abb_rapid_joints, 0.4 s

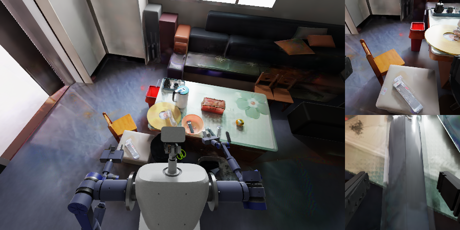R joints -33 64 66 -69 33 30 -4, 610 -379 21, 65 15 -75, 22 -98 0, 58. L joints 74 92 -79 -125 24 30 -16, 371 439 328, 93 2 -37, 0 -100 -4, 82. Camera -116 18 1504, 56 -2 -83, 0 -100 3
T_ROB_R: MoveAbsJ [-33.0,63.5,66.1,-68.6,33.4,29.5,-4.2], vmax, fine, tool0;
T_ROB_R: g_MoveTo 57.6;
T_ROB_L: MoveAbsJ [73.5,91.7,-79.2,-125.0,23.8,29.5,-15.9], vmax, fine, tool0;
T_ROB_L: g_MoveTo 81.9;

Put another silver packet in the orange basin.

T_ROB_R: MoveAbsJ [-32.7,63.8,65.9,-67.7,33.6,29.0,-4.6], vmax, fine, tool0;
T_ROB_R: g_MoveTo 57.2;
